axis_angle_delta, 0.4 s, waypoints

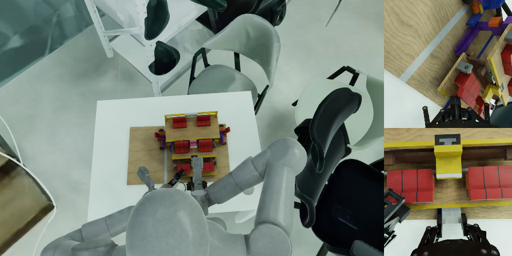R 298 -69 25, 50 0 -86, 0 -100 0, 30. L 324 -1 50, 55 -39 -74, 60 -44 67, 0. Camera 18 -35 1278, 40 -2 -92, -7 -100 -1

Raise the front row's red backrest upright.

right position: 0.0 0.0 0.0; rotation: 0.09 0.19 0.98 0.4; gripper: 0.0
left position: 1.7 0.0 2.6; rotation: -0.89 -0.38 0.26 0.8
